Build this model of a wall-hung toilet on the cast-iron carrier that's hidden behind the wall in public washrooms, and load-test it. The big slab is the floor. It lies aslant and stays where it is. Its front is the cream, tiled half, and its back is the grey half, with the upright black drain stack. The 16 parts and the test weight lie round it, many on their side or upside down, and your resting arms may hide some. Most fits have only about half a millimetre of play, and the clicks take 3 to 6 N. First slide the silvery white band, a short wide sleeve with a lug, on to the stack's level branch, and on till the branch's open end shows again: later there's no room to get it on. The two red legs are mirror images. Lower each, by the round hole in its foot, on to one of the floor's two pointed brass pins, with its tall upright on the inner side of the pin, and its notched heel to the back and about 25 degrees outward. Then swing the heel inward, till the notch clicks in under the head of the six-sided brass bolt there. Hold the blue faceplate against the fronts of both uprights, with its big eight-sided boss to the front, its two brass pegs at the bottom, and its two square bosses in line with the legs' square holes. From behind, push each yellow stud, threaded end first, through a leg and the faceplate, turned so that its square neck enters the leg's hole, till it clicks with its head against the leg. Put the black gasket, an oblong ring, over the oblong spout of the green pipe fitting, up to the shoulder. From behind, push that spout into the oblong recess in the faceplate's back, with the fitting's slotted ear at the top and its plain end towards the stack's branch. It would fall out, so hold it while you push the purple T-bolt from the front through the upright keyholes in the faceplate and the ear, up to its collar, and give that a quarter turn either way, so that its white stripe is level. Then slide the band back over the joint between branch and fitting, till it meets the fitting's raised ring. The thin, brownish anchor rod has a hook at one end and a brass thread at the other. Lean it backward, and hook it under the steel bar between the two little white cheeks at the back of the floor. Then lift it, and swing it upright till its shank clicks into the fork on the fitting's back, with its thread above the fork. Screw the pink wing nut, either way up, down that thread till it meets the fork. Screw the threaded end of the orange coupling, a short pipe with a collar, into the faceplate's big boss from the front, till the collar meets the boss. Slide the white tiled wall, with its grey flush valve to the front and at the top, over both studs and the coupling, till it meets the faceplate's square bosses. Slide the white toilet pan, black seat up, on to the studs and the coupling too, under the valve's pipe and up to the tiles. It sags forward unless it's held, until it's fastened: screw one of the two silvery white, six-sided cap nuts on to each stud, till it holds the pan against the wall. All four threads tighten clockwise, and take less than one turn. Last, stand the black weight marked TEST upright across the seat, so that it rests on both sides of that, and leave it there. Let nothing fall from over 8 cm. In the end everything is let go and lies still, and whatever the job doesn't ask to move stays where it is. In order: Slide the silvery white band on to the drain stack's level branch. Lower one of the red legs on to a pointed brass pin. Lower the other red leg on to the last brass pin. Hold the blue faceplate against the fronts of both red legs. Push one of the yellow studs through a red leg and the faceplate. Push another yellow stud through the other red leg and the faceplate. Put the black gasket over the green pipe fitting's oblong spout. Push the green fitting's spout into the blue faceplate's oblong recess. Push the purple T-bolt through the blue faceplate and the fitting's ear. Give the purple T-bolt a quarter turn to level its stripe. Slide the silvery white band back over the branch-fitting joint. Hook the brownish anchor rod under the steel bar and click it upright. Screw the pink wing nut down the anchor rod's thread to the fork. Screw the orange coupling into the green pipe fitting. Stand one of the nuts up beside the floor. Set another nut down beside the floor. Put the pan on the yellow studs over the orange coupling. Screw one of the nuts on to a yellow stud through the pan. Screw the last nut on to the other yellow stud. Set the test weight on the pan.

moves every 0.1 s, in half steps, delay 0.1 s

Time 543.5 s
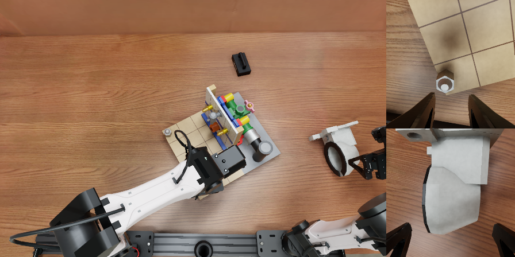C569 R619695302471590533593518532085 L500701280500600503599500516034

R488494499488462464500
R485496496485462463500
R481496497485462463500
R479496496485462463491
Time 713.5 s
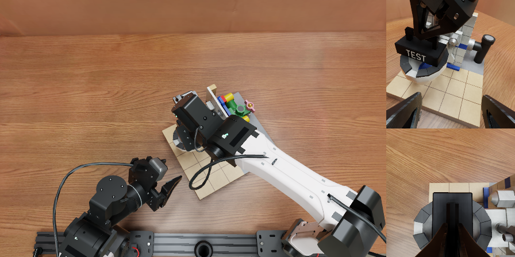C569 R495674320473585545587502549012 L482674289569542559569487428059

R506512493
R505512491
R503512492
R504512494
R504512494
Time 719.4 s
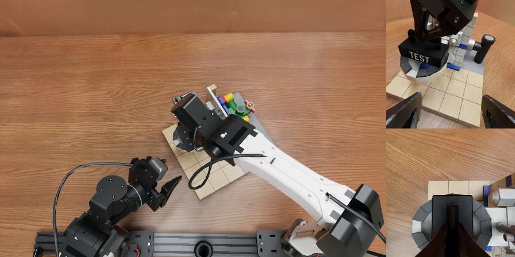C569 R495675319474586543587501550012 L482674289569542559569487428059

R503498497
R503498497
R503498497500500500510
R503498497500500500510
R504498498500500500505
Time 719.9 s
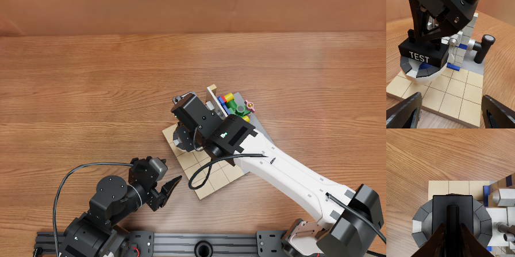C569 R495675319474586543587502550019 L482674289569542559569487428059

R504498498
R504498498
R503498497
R503498497500500500513
R502500499500502500513
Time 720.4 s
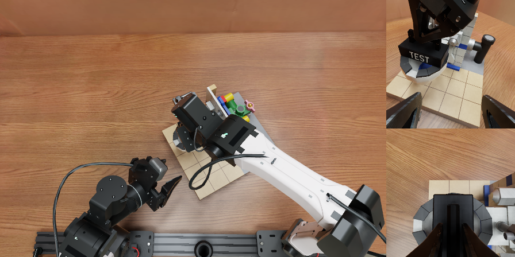C569 R495675319474586543587502550025 L482674289569542559569487428059

R500502500500502500506
R500502500
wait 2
R505482496500500500506
R507462490500500500506
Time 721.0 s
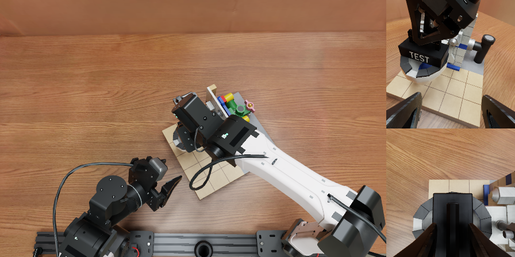C569 R496675319474587543587501550035 L482674289569542559569487428059

R507432486
R500398489508500507500
R488408499509500511500
R485434507511500510500
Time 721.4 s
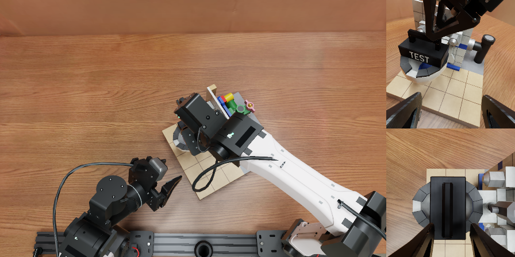C569 R499669315477589539587500550039 L482674289569542559569487428059

R489466509508502507500
R490480507504502505500
R490480507504502505500
R490480507506500504500
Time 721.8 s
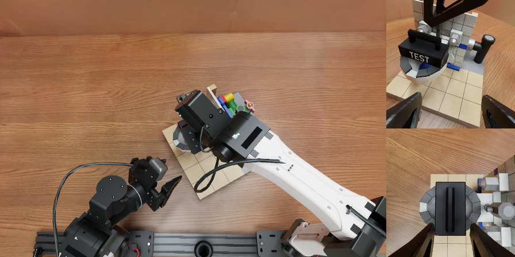C569 R498666315475588541587501550039 L482674289569542559569487428059

R493482508
R494488507
R496492506
R497496503
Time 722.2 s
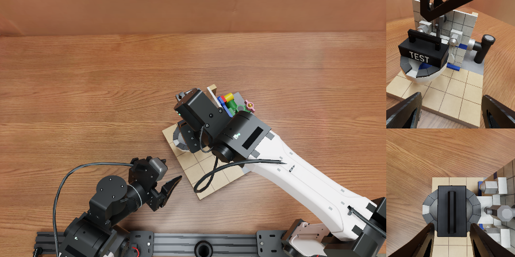C569 R498664315474587543587502549039 L482674289569542559569487428059

hold
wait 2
R508470503488498503500
R517442503479496507500
R536436508471494513500
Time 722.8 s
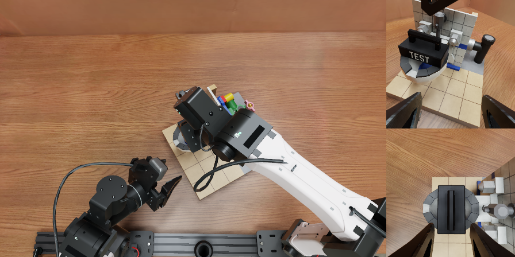C569 R498660315474588541587502549039 L482674289569542559569487428059

R553454511465492516500
R551476506465488514500
R549496502465484516506
R555510499468482517506
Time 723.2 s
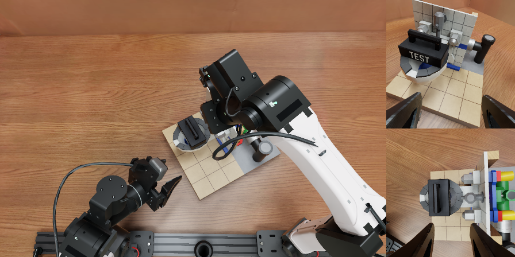C569 R509650318471591529588514546040 L482674289569542559569487428059

R566518501468484517500
R539514500476484515500
R535522500478484514505
R543532498478484514505
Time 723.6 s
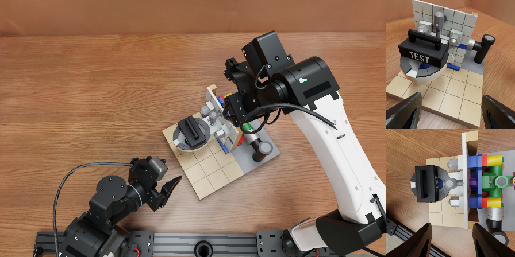C569 R521652319466593515586524545045 L482674289569542559569487428059

R564542502474486516500
R545538497477486513500
R539554493475486513505
R541564493475486513505
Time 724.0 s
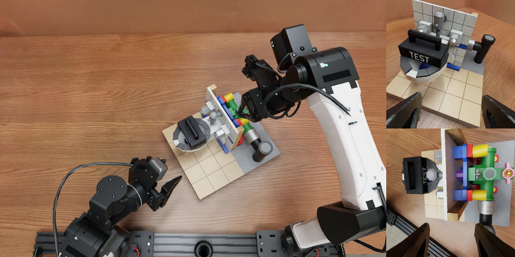C569 R530654321461592508584531545050 L482674289569542559569487428060

R558574493472488515500
R540560491477488513500
R533564490482488513500
R532570488483490512500
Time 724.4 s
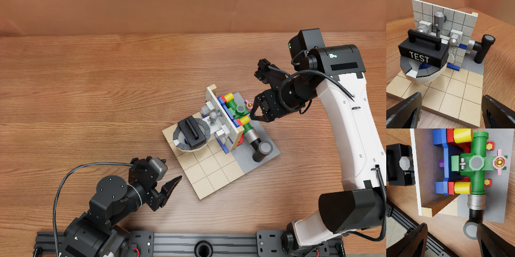C569 R539663322459591499581537544053 L482674289569542559569487428060

R542584492481494511500
R529566491483494510500
R517570488487494510500
R510572489492496510500
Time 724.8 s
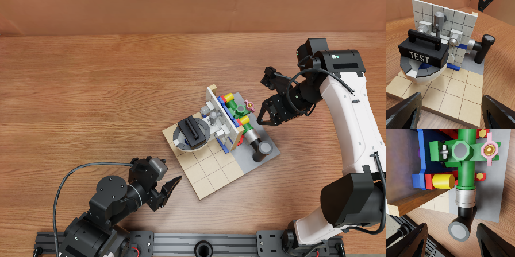C569 R545672323458591493580540544053 L482674289569542559569487428060

R512574483489498509500
R511564480489498509500
R505550482489498509500
R498544481489498509500
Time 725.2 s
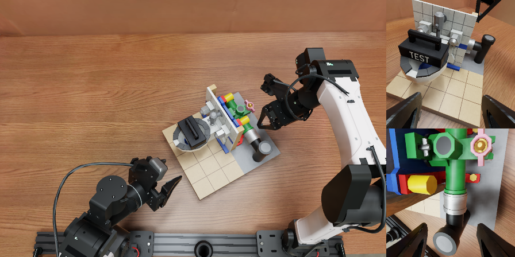C569 R547681323458590493579541545053 L482674289569542559569487428060

R494542481491500509500
R491542480488500508500
R489538476488500508500
R488536479488500508500
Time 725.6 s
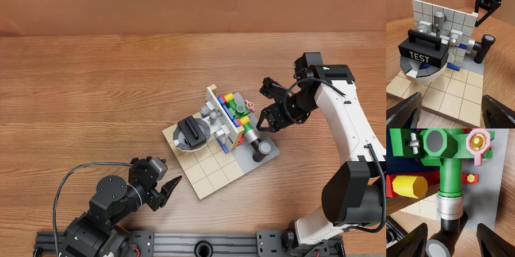C569 R547685323458590493579540546053 L482674289569542559569487428060

R489536476488500508500
R487536477488500508500
R487532475486500508500
R487526475486500508500
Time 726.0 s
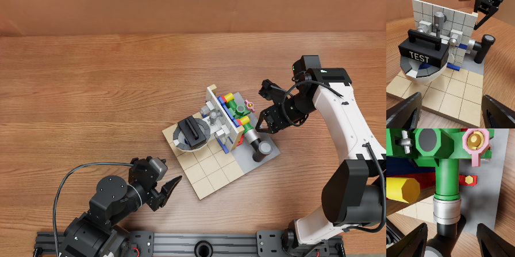C569 R547687323458590494579540546053 L482674289569542559569487428060

R487522477488502508500
R487522477488502508500
R487522477486500508500
R490520478486502508500
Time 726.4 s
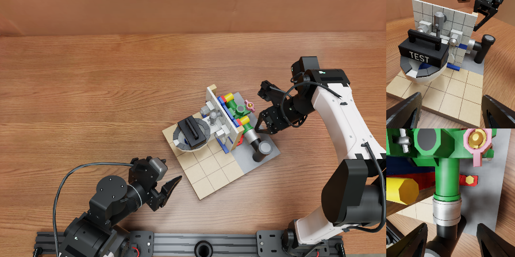C569 R547688323458590493579541546053 L482674289569542559569487428060

R490514483490502507500
R494510487494500505500
R497504493
hold
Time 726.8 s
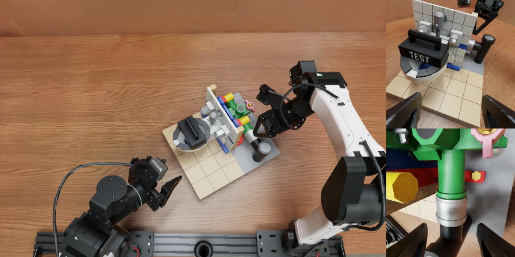C569 R546690321455589490578545544053 L482674289569542559569487428060

hold
hold
hold
R493514499
R487526499
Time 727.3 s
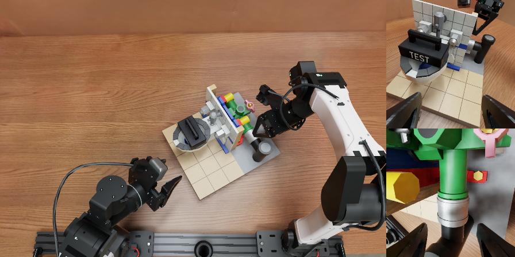C569 R545691320454588489578546544053 L482674289569542559569487428060

R484526498
R486524498
R487520499
R489516500
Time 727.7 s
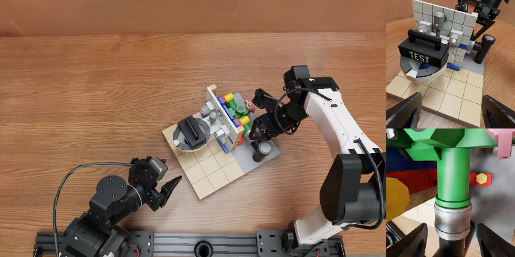C569 R543695320455588489577545544053 L482674289569542559569487428060

R489514500
R490514502
R489516500
R491514500
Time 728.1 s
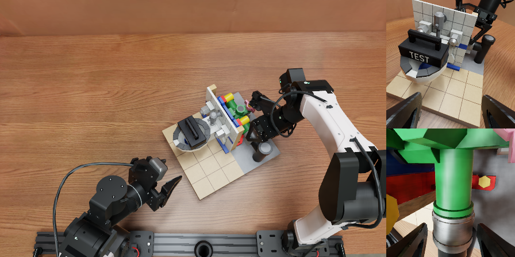C569 R542698319455588489577545544053 L482674289569542559569487428060

R494508501
R496504502
R497500503501502502493
R497500503501502502493
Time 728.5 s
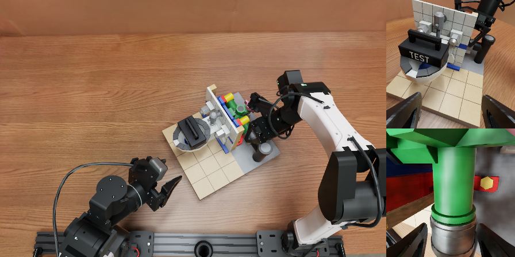C569 R541699319455588488577546544051 L482674289569542559569487428060

R497500503
R497500503
hold
hold
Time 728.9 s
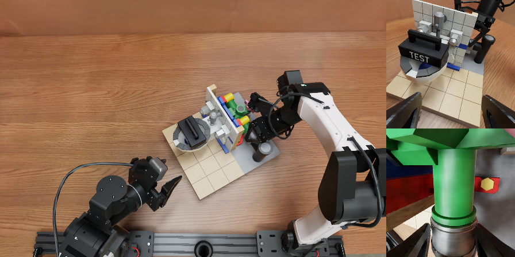C569 R541699319454588489577546543047 L482674289569542559569487428060

R500498500502500499492
R500498500502498499492
R500498500502498499495
hold
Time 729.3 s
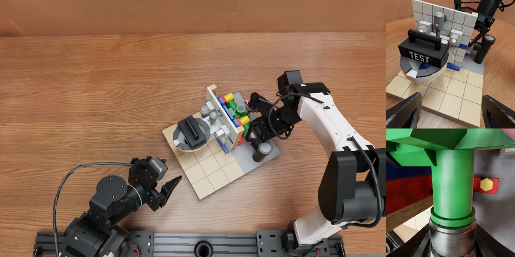C569 R541700319454588489578546543042 L482674289569542559569487428060

hold
hold
R500498500500500500504
hold
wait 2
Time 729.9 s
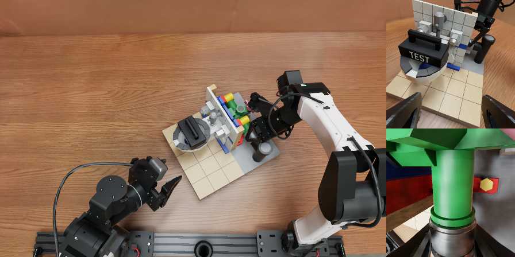C569 R541700319454588489578546543041 L482674289569542559569487428060

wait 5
R499498503
R497498503
R498498505
R498498505
R497496512504500500500
R493496519507500501500
R493494519508500503500
R491492524511500504500
R490492526511500504500
R489490529513500505500
R489490529513498505500
R491490528513498505500
R491490528513500505500
R491490528511500504500
R491490528511500504500
R489490529513500505500
R491490528511500504500
R490490526511500504500
R491490528511500504500
R490490526511500504500
R490490526511500504500
R491490528511500504500
R490490526511500504500
R490490526511500504500
R490490526511500504500
R496494520508500503500
R499498513504500500500
R502500510503500501500
R502502505500502500500
R502502505
R502502505
R502500505500502500515
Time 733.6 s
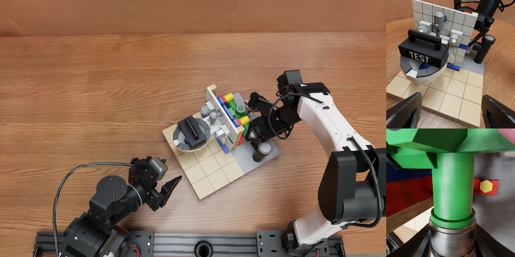C569 R541700320454588490578546544041 L482674289569542559569487428060

R502500505500502500515
R503502503499500498510
hold
hold
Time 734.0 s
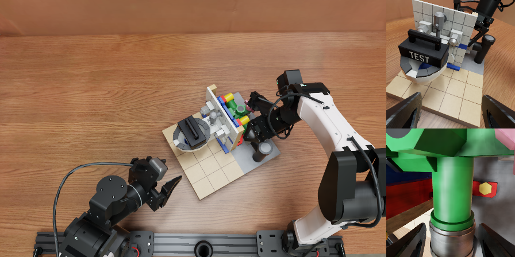C569 R541700320454588491577545544055 L482674289569542559569487428060

hold
R514478502
R526458504
R537432509
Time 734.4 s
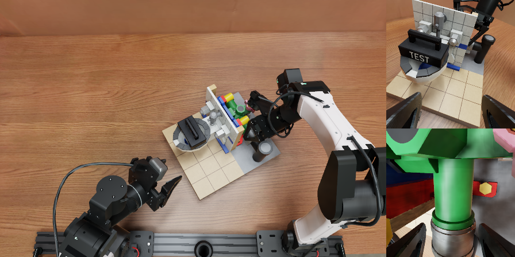C569 R541698320454588489577546543056 L482674289569542559569487428060

R550418514
R556410516508498499500
R558410516510496498500
R554418513508494499500
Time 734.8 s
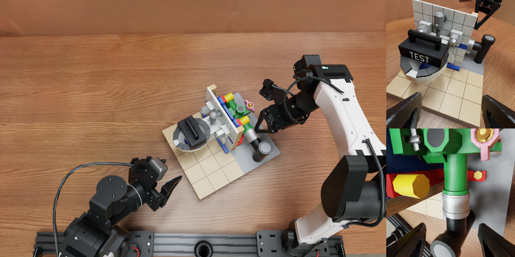C569 R547683322453588489578547541056 L482674289569542559569487428060

R551426512508494499500
R537460509505494498500
R525486506505494498500
R513502499501494497500
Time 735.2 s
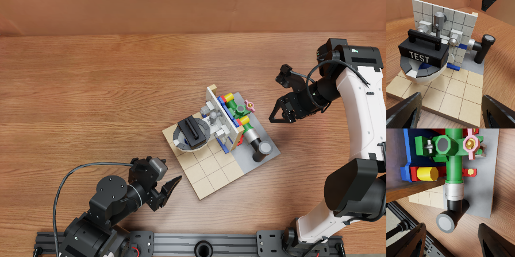C569 R553672324453588491578546543056 L482674289569542559569487428060

R512506497
R512504497
R512502497
R510502498
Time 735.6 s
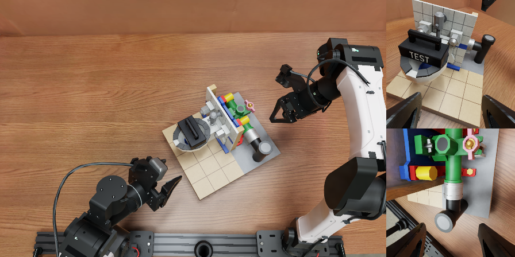C569 R554672324453588491577546544056 L482674289569542559569487428060

R506502499
hold
hold
hold
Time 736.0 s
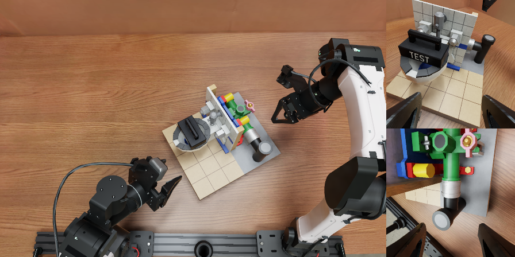C569 R555672324454588490577545545056 L482674289569542559569487428060

hold
hold
hold
hold
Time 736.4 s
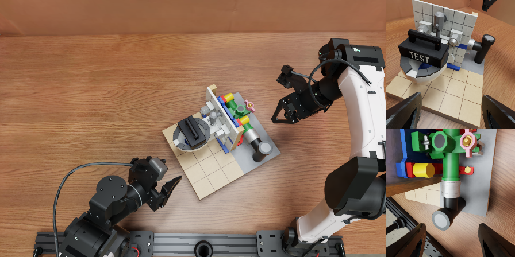C569 R555672324454588490577545545056 L482674289569542559569487428060

hold
hold
hold
hold
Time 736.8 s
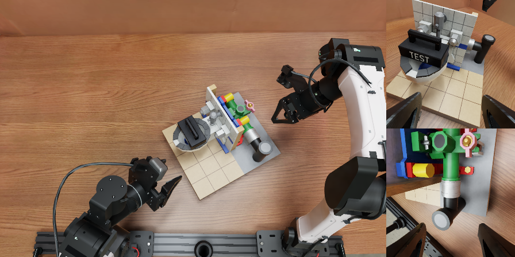C569 R555672324454588490577545545056 L482674289569542559569487428060

hold
hold
hold
hold
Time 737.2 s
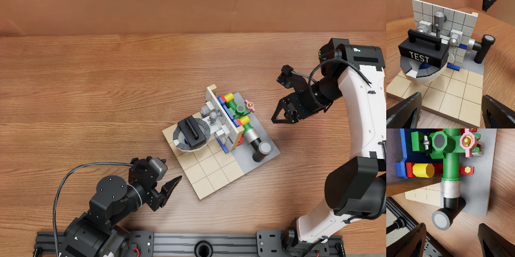C569 R555672324454588490577545545056 L482674289569542559569487428060

done
